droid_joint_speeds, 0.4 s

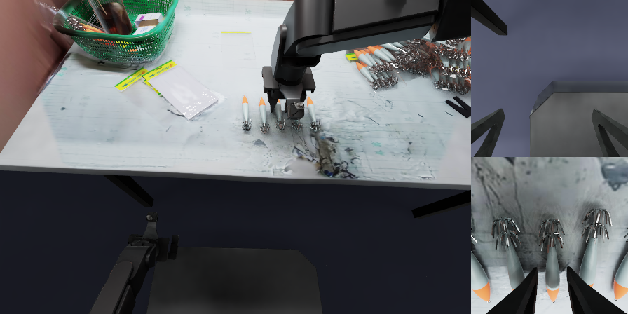R joints -92 18 116 -90 39 57 -37, 569 -85 19, 0 0 -100, -4 100 0, 32. L joints -21 -7 1 76 7 -3 -35, 303 255 -346, 35 -1 -94, -1 -100 1, 99. Torso joints 140. Base. Camera 220 22 400, 48 -1 -88, 2 -100 2

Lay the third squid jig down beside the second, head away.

[-0.14, 0.09, -0.12, -0.12, 0.06, 0.15, -0.21, 0.67, 0.00, 0.00, 0.00, 0.00, 0.00, 0.00, 0.00, 0.01, 0.000, 0.000, 0.000, 0.000]
